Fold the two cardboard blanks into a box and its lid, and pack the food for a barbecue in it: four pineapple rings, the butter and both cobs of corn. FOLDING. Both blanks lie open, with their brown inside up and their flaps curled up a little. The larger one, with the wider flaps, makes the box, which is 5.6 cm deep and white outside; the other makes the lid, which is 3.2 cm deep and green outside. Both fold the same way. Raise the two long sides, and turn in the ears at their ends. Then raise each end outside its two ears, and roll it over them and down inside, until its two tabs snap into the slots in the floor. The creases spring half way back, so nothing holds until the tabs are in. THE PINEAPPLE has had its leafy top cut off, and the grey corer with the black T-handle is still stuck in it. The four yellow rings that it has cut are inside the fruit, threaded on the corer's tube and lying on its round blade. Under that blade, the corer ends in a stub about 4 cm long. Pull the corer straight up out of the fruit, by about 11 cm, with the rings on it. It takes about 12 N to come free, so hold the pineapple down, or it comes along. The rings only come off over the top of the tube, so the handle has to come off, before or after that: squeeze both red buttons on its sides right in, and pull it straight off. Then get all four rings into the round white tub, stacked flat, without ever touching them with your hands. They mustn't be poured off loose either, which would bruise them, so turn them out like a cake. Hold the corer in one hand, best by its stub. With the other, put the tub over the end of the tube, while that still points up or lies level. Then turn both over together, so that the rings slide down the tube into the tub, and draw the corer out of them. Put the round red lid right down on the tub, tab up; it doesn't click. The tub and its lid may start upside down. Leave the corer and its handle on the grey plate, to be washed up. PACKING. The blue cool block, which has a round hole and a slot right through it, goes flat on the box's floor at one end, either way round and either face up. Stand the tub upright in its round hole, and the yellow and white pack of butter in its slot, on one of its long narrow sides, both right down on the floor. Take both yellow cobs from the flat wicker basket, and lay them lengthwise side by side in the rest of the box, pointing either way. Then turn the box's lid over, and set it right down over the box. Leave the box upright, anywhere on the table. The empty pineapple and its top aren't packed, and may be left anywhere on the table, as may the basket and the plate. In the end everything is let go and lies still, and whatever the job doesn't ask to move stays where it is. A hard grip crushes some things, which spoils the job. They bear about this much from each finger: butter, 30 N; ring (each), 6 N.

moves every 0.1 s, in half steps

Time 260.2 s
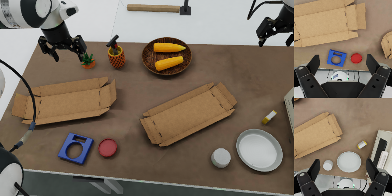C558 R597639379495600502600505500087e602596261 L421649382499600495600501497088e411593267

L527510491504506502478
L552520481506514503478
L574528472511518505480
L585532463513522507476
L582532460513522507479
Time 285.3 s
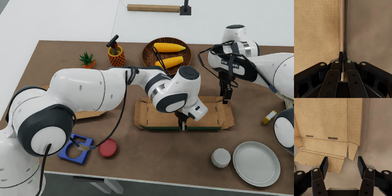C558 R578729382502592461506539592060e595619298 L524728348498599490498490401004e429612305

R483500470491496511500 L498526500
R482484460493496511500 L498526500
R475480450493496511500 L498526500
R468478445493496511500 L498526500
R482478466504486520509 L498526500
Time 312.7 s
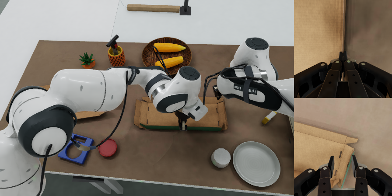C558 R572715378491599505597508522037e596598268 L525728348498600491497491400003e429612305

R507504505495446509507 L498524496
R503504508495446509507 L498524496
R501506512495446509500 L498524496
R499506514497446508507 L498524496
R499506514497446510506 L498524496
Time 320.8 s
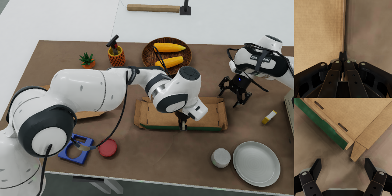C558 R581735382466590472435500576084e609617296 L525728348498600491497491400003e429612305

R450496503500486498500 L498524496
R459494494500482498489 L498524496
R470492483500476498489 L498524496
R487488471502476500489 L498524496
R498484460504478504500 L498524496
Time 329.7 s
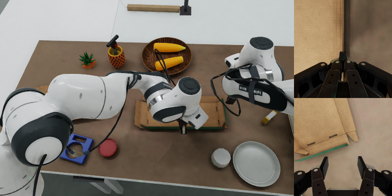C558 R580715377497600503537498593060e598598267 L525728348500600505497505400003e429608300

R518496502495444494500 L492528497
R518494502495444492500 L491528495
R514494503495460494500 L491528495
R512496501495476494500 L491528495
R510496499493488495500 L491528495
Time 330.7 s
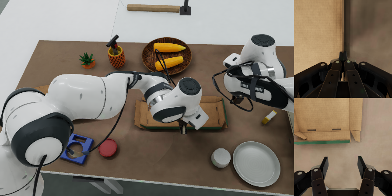C558 R583714377499600500507500600060e598598268 L525728348500600505497505400003e429608300

L491528495
L491528495
L491528495
L491528495
L491528495
L491528495
L491528495
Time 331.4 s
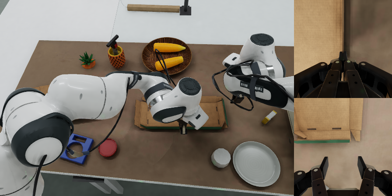C558 R583714377500600500506500600060e598599270 L525728348500600505497505400003e429608300

R496508517488500499486 L491528495
R491518533472500501486 L491528495
R485526554462500502472 L491528495
R481536570456498504485 L491528495
R476544581454500507472 L491528495
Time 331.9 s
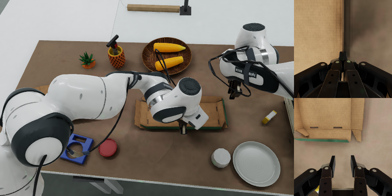C558 R583716381502598481506519598033e597606282 L525728348500600505497505400003e429608300

R472548583453500509484 L491528495
R468548586453500509468 L491528495
R466544584455500509481 L491528495
R467534576469500509483 L491528495
R466528578485500510500 L491528495
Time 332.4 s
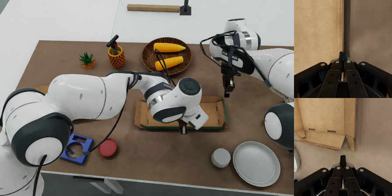C558 R582726385502587452505548587000e595628305 L525728348500600505497505400003e429608300

R465520570497502510500 L491528495
R467528535499502510500 L491528495
R469544513499502508500 L491528495
R474536505499500506500 L491528495
R476522504501502506500 L491528495
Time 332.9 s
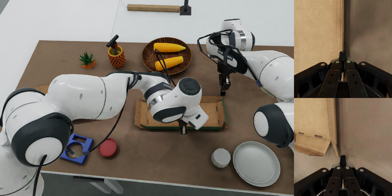C558 R580732391501586449504551586000e594640312 L525728348500600505497505400003e429608300

R478510502503502506500 L491528495
R479502496505502506500 L491528495
R479498488505502506500 L491528495
R478496480505502506500 L491528495
R479486474505502506500 L491528495
R479478470503502506500 L491528495
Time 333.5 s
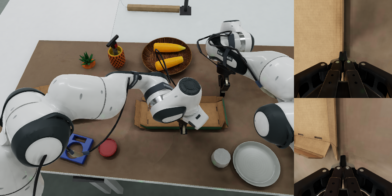C558 R579732390501586449504551586000e594639312 L525728348500600505497505400003e429608300

R476472466503502506500 L491528495
R474470464503502506500 L491528495
R472472465503502506500 L491528495
R468472465503504506500 L491528495
R465480469502504504500 L491528495
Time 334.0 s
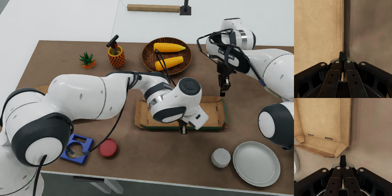C558 R577727387500586449503551586000e594634309 L525728348500600505497505400003e429608300

R461486474502504504500 L491528495
R466494479502504504500 L491528495
R470498483502506502500 L491528495
R485492493504506502500 L491528495
R498482504504506502500 L491528495
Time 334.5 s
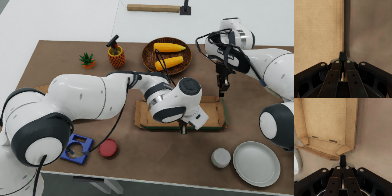C558 R576726386500586449501551586000e594632308 L525728348500600505497505400003e429608300

R511476511507500507514 L491528495
R520474514509492513509 L491528495
R521480510512480521524 L491528495
R517488504515470527512 L491528495
R510498497517464532530 L491528495
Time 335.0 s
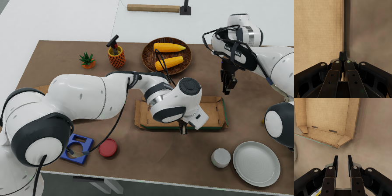C558 R581723389498588453488547588023e597630307 L525728348500600505497505400003e429608300

R505504487519462532518 L491528495
R504504481520462534529 L491528495
R504502478520462534517 L491528495
R502500476518462534529 L491528495
R502500476517464532517 L491528495
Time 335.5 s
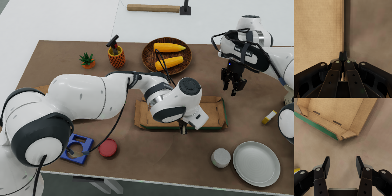C558 R585724389492591459458534584060e602624303 L525728348500600505497505400003e429608300

R496500476515474527515 L491528495
R496502478515474527518 L491528495
R496502480517472526515 L491528495
R494502482514476523515 L491528495
R492498483512486517500 L491528495
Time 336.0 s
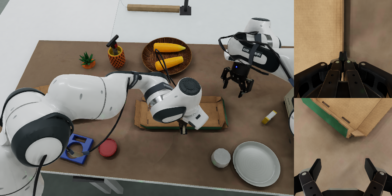C558 R588725388487592463440522577084e606621300 L525728348500600505497505400003e429608300

R486498485509494511500 L491528495
R482498486507498507500 L491528495
R481498488507500505500 L491528495
R483498490505502506500 L491528495
R489498487 L491528495
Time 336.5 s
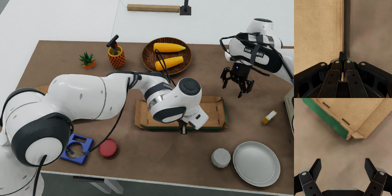C558 R586724388485593465437518576084e606619298 L525728348500600505497505400003e429608300

R493502487 L491528495
R499504488 L491528495
R501506494 L491528495
R504506498 L491528495
R502504502 L491528495
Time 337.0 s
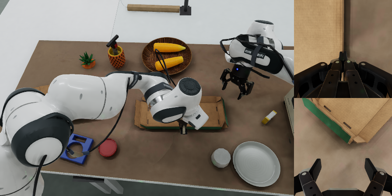C558 R586724385483593466438517576084e606617297 L525728348500600505497505400003e429608300

R500502504 L491528495
R498500504 L491528495
R498500504 L491528495
R498500504 L491528495
R498500504 L491528495
R498500504 L491528495
R498500504 L491528495
R498500504 L491528495
R498500504 L491528495
R500500504 L491528495
R500500504 L491528495
L491528495
L491528495
L491528495
L491528495
L491528495
R492526499501500512500 L491528495
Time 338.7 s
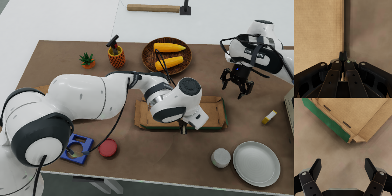C558 R586724386484593466438517576084e606617297 L525728348500600506497506400003e429608300

R486550497504498522500 L491528495
R484566498509498531500 L491528495
R487572493514496535500 L491528495
R481550488511494525500 L491528495
R470524485506492516500 L491528495
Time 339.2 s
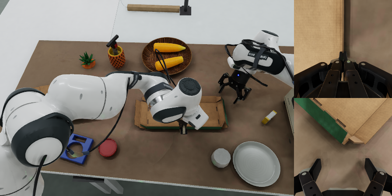C558 R583735387469590469434503575084e609621299 L525728348500600506497506400003e429608300

R456504486505490508494 L491528495
R449494489504488504494 L491528495
R461494490504492502494 L491528495
R474496483502488500500 L491528495
R484496480502486500500 L491528495
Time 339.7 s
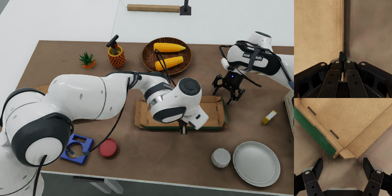C558 R576735386468589468430500572078e608621300 L525728348500600506497506400003e429608300

R490496477502486500500 L491528495
R495494472502486500494 L491528495
R501492468502486500494 L491528495
R502490464502486500494 L491528495
R504488459502486500500 L491528495
